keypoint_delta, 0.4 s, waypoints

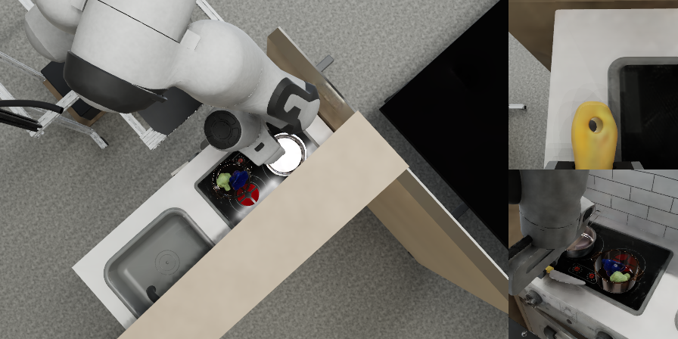R -15 1190 159, 18 97 18, 67 1 -74, 19. Camera 1217, -1 100 4, 100 1 0

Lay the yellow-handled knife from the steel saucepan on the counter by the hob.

R501509501487501516516501485
